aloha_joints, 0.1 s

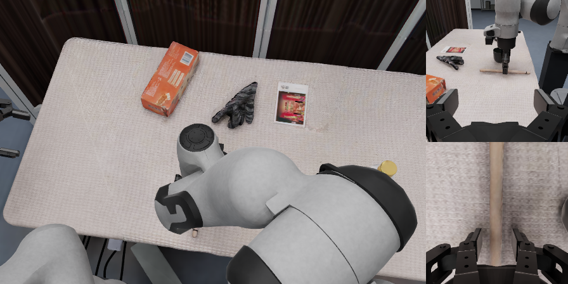R joints 59 19 -11 -140 10 158 -10, 328 97 26, -1 -1 -100, 6 -100 1, 35. L joints -55 -43 111 -118 -12 86 83, 305 500 244, 14 -93 -34, -99 -15 1, 85. Camera -3 -6 1059, 42 9 -90, 21 -98 0
[-0.963, -0.747, 1.931, -2.067, -0.217, 1.500, 1.451, 0.99, 1.028, 0.339, -0.188, -2.447, 0.181, 2.763, -0.167, 0.41]

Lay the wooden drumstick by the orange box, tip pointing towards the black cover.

[-0.963, -0.747, 1.931, -2.067, -0.217, 1.500, 1.451, 1.00, 1.023, 0.353, -0.180, -2.443, 0.190, 2.777, -0.173, 0.41]
